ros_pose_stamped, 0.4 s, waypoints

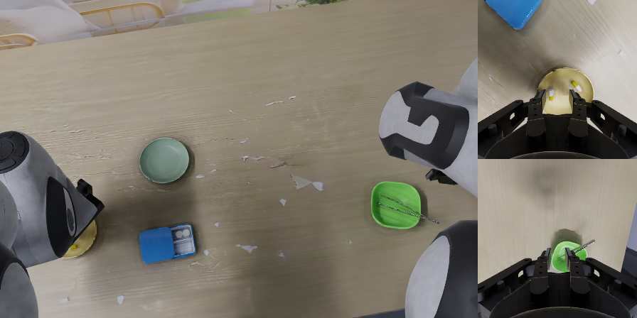R 338 -434 133, 0 0 -100, -100 -1 0, 24. L 394 217 34, 0 0 -100, -68 73 0, 39. Camera 48 -25 983, 40 -8 -91, -21 -98 0
right_pose: {position: {x: 0.3382, y: -0.4335, z: 0.1328}, orientation: {x: 0.710, y: -0.704, z: 0.000, w: 0.001}}
right_gripper: {position: 0.0241}
left_pose: {position: {x: 0.3944, y: 0.2173, z: 0.0342}, orientation: {x: -0.364, y: 0.931, z: 0.001, w: 0.001}}
left_gripper: {position: 0.0392}

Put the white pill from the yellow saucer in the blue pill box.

right_pose: {position: {x: 0.3380, y: -0.4334, z: 0.1328}, orientation: {x: 0.710, y: -0.704, z: 0.000, w: 0.001}}
right_gripper: {position: 0.0240}
left_pose: {position: {x: 0.3943, y: 0.2186, z: 0.0292}, orientation: {x: -0.362, y: 0.932, z: 0.003, w: 0.001}}
left_gripper: {position: 0.0395}
